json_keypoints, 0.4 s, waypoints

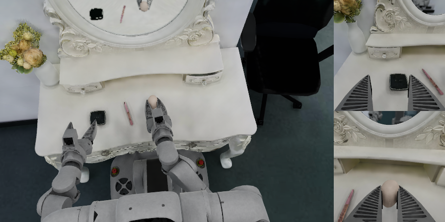R 489 -15 69, 89 13 -44, 15 -99 0, 35. L 396 273 125, 83 0 -56, 0 -100 0, 89. Camera -18 -42 1237, 37 -2 -93, -10 -100 -1
{"right": {"points": [382.6, -31.0, 121.4, 485.1, 12.0, 68.6, 493.2, -42.5, 68.6]}, "left": {"points": [296.6, 273.3, 191.7, 396.3, 219.1, 124.8, 396.2, 327.8, 124.9]}}

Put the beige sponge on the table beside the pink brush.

{"right": {"points": [374.0, -15.2, 92.7, 474.5, 31.1, 40.3, 484.6, -17.0, 40.2]}, "left": {"points": [296.6, 273.2, 191.7, 396.4, 218.3, 124.8, 396.2, 328.7, 125.0]}}
